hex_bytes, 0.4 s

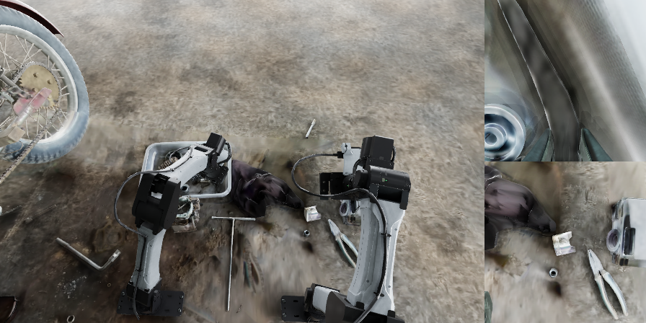R 263 658 349, -1 89 45, 100 2 -1, 98. L -104 945 545, 11 97 21, 90 -1 -43, 19. Camera 972, 0 84 55, 100 1 0

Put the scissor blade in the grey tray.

8008008008008008000007FF7FA7EF800800800ACF
